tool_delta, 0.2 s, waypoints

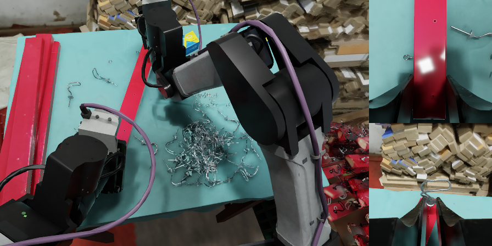R -42 475 522, -20 11 97, 97 -10 22, 12. L -114 526 174, 14 62 77, 98 0 -18, 39. Camera 549, 7 89 45, 100 -7 0

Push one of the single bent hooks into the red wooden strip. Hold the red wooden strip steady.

R480501497500496500488 L500500500500500500496
